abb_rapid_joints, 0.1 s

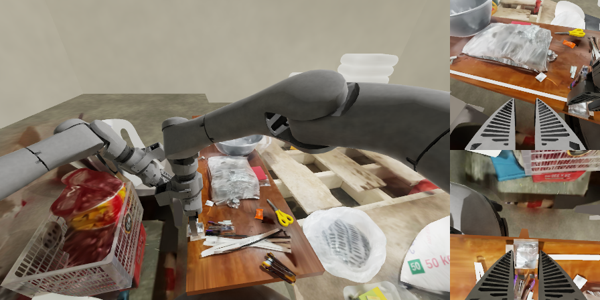R joints 47 14 -118 -67 60 -57 44, 439 128 23, 1 -2 -100, 99 17 1, 47. L joints 6 64 45 -99 -27 43 -59, 564 203 85, 24 -52 -82, -91 -42 0, 39. Base. Camera 37 24 601, 84 -1 -54, -1 -100 0
T_ROB_R: MoveAbsJ [47.2,14.4,-117.8,-67.1,59.9,-57.3,43.6], vmax, fine, tool0;
T_ROB_R: g_MoveTo 47.4;
T_ROB_L: MoveAbsJ [5.9,64.1,45.3,-99.3,-27.4,43.3,-58.6], vmax, fine, tool0;
T_ROB_L: g_MoveTo 38.6;
Set_base [0.0,0.0,0.0];

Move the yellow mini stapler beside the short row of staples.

T_ROB_R: MoveAbsJ [47.2,14.6,-117.8,-67.0,59.9,-57.3,43.6], vmax, fine, tool0;
T_ROB_R: g_MoveTo 47.9;
T_ROB_L: g_MoveTo 40.3;
